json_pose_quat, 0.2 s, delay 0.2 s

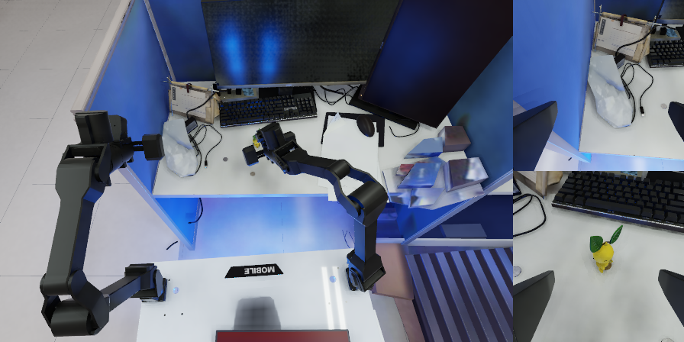R 462 -48 100, 75 28 -60, 35 -94 1, 85. L 326 303 324, 77 1 -64, 1 -100 0, 86. Camera -129 -12 906, 51 -1 -86, -5 -100 -2
{"right": {"position": [0.462, -0.048, 0.100], "rotation": [0.077, -0.881, -0.161, -0.439], "gripper": 0.085}, "left": {"position": [0.326, 0.303, 0.324], "rotation": [0.004, -0.904, -0.004, -0.426], "gripper": 0.086}}

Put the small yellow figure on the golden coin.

{"right": {"position": [0.460, -0.050, 0.102], "gripper": 0.086}, "left": {"rotation": [0.004, -0.904, -0.004, -0.427]}}
